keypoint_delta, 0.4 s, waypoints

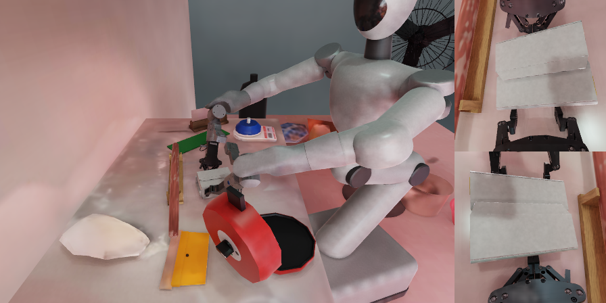R -78 625 881, -10 75 -65, -93 -31 -22, 0. L -45 620 755, -40 75 53, 92 31 25, 57. Camera 646, 0 51 86, 100 1 0

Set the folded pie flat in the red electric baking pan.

R511468482506497497506497496 L505469507500497503507500507
